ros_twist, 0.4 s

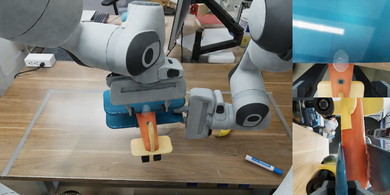R 433 -67 175, 4 100 -1, 0 1 100, 13. L 353 25 270, -10 -3 -99, 17 -99 1, 78. Camera -151 19 736, 77 2 -64, 2 -100 0

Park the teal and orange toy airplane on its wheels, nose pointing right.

right_twist: {linear: {x: 0.000, y: 0.000, z: 0.000}, angular: {x: 0.00, y: 0.00, z: 0.00}}
right_gripper: {position: 0.000}
left_twist: {linear: {x: -0.011, y: 0.000, z: -0.043}, angular: {x: -0.01, y: -0.06, z: 0.00}}
left_gripper: {position: 0.078}
